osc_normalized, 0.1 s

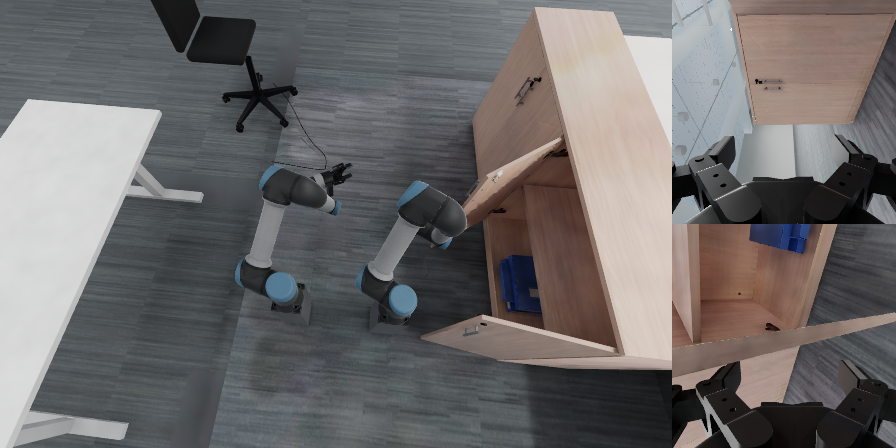R 517 -528 414, 25 -72 -64, -22 61 -76, 85. L 632 15 547, 50 -87 0, 0 0 -100, 85. Camera -269 -6 1855, 41 4 -91, 11 -99 0

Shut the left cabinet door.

[-0.033, -0.021, -0.001, 0.000, 0.000, 0.000, -1.00, 0.000, 0.000, 0.000, 0.000, 0.000, 0.000, -1.00]
